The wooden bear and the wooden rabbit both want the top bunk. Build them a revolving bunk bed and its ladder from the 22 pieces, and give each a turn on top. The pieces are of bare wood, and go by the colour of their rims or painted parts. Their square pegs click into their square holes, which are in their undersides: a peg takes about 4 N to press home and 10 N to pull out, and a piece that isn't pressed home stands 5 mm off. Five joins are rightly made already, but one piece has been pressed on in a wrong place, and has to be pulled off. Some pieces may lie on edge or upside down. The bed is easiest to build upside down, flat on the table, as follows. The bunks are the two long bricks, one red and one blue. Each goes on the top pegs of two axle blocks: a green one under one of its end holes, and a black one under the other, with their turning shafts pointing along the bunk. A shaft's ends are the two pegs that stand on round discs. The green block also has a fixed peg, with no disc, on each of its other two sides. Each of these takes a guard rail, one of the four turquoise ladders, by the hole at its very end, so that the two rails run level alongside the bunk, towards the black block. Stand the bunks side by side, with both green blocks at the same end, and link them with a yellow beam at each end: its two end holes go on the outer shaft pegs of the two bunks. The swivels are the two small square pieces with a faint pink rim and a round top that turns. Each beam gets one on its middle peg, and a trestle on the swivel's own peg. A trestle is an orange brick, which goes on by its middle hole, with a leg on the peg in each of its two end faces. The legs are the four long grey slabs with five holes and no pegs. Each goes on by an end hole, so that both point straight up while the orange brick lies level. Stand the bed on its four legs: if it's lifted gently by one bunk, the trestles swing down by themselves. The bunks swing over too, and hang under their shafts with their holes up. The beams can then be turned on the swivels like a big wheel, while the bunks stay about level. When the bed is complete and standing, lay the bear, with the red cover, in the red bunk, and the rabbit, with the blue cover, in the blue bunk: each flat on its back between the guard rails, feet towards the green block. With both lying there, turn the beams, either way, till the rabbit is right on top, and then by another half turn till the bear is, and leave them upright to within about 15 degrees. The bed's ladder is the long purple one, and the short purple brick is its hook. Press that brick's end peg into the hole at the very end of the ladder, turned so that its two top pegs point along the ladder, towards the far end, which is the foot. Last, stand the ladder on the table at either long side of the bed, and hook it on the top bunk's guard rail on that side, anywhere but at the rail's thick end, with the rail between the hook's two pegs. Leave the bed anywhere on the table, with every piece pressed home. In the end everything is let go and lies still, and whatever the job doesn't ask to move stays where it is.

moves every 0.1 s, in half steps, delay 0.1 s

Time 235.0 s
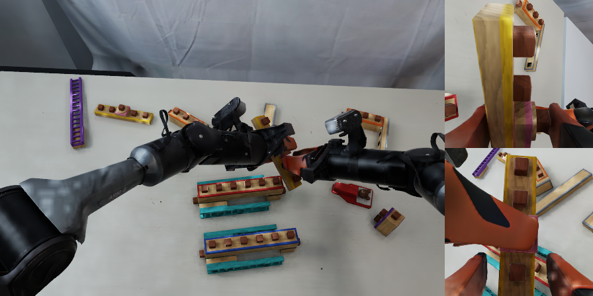C556 R536643339426552543566547559044 L533645345574557536561421498042

R479454431505454474500 L470480497508504506490
R451470434510444463500 L447468490513508511490
R443484439514442459500 L429462489517510515490
R445514446516444459500 L417462486517510517490
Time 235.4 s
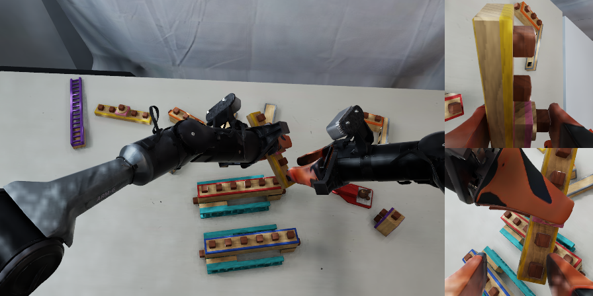C556 R534636329425561527556535576044 L528642344574557536563423493042

R450536452518444459500 L411464482519508519490
R452566456520442461500 L409470478517508521490
R456588462522442463500 L407474476517508521490
R464608468520444467500 L409482474515506521490
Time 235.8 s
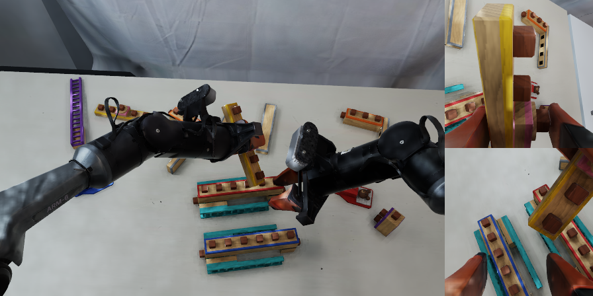C556 R523643318435576507527514595044 L512634341569561539571433480042

R472620463519446471500 L411486474515506521490
R480606465515454477500 L423492478513506521490
R487590469511462481500 L431494479511504520490
R491568478509472486500 L441498483509504518490
